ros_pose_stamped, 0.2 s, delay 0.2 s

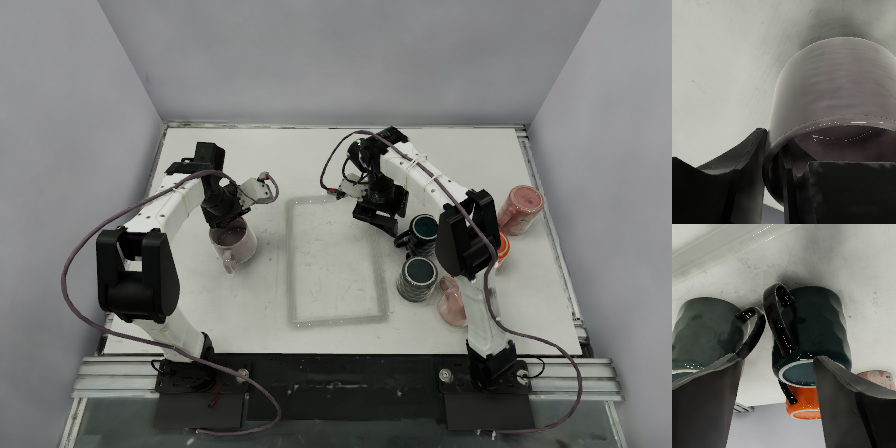R 337 -127 114, -5 -9 -99, 93 -37 -1, 51. L 345 291 102, 25 -15 -96, -89 -42 -17, 8. Camera -175 8 962, 51 1 -86, 0 -100 -1
right_pose: {position: {x: 0.3370, y: -0.1269, z: 0.1140}, orientation: {x: 0.827, y: 0.559, z: -0.045, w: 0.025}}
right_gripper: {position: 0.0514}
left_pose: {position: {x: 0.3454, y: 0.2905, z: 0.1018}, orientation: {x: -0.829, y: 0.538, z: -0.149, w: 0.004}}
left_gripper: {position: 0.0083}

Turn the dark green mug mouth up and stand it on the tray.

right_gripper: {position: 0.0513}
left_pose: {position: {x: 0.3363, y: 0.2907, z: 0.0982}, orientation: {x: -0.832, y: 0.539, z: -0.133, w: -0.005}}
left_gripper: {position: 0.0000}
